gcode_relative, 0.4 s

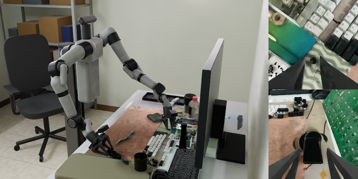R 348 -461 45, 84 -6 -54, -7 -100 1, 53. L 564 -50 17, 23 -34 -91, -81 -58 1, 28. Camera 936 -1643 863, -33 88 -34, 93 35 0

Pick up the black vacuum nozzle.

T1 G91 G1 X0.5 Y0.0 Z-0.8 A0.0 B0.0 C0.0 S53.2
T2 G91 G1 X0.7 Y-0.6 Z-3.8 A0.0 B-0.2 C-0.1 S29.3
